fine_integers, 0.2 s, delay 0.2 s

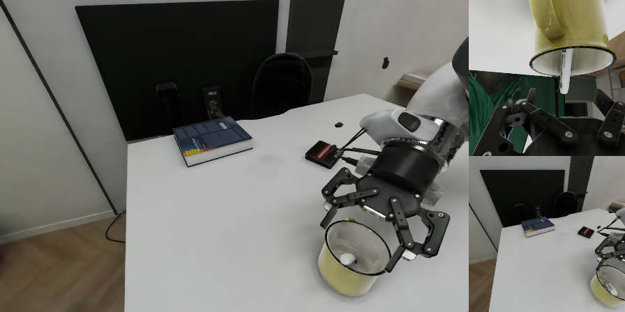R 342 331 117, -29 79 -55, -94 -34 0, 88. Camera 239 541 410, 77 -27 -58, -36 -93 -4
34151,33140,11668,-19357,13643,10514,8840

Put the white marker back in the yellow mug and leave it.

35731,28731,16818,-19376,13639,10517,8828
